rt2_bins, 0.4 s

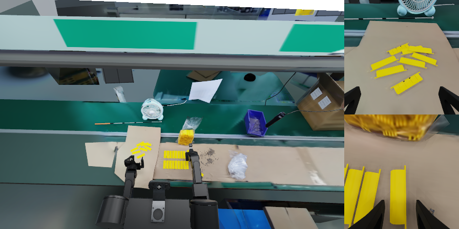R 520 -209 18, 59 9 -80, 15 -99 0, 39. L 441 234 92, 93 0 -36, 1 -100 1, 99. Camera -127 -50 1264, 67 0 -75, 1 -100 1

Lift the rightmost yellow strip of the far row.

0 129 128 124 128 128 128 157 128 128 128 128 128 128 2
